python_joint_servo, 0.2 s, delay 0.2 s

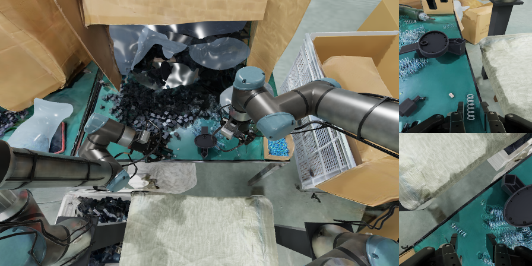R joints 115 -78 112 -116 -87 62, 370 -141 89, -15 0 -99, 60 79 -9, 46. L joints 48 -62 139 -195 -127 -131, 335 139 18, -13 -70 -71, -98 17 0, 28. Camera 102 -32 742, 42 5 -91, 2 -100 -4
right.servo_j([2.004, -1.366, 1.948, -2.017, -1.516, 1.081])
right.gripper.move(0.046)
left.servo_j([0.845, -1.085, 2.431, -3.402, -2.217, -2.291])
left.gripper.move(0.028)

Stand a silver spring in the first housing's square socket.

left.servo_j([0.845, -1.081, 2.431, -3.405, -2.217, -2.291])
left.gripper.move(0.000)
